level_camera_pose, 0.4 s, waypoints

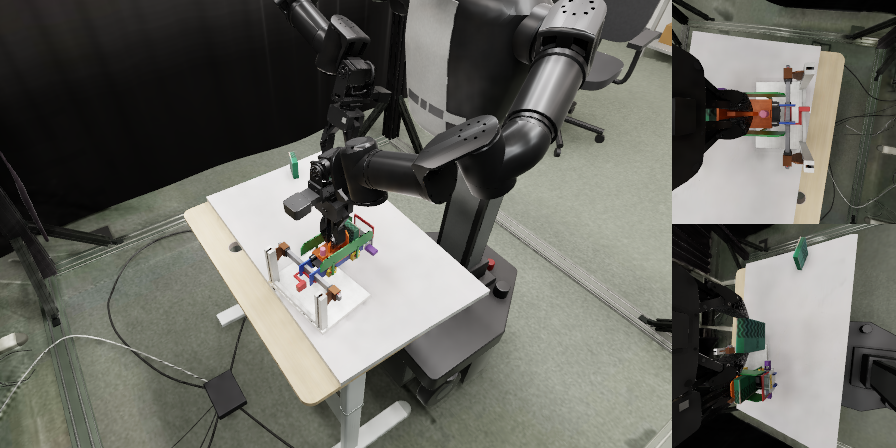R -5 717 966, -21 96 -18, 63 -1 -78, 61. L -9 812 757, -3 100 -2, -68 0 73, 8. Camera 964, 0 70 72, 100 0 0
R499679491479596482563499422061 L498703439497600498432500573008

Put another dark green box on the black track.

R510684457480596480568499427020 L498703439497600498432500573000
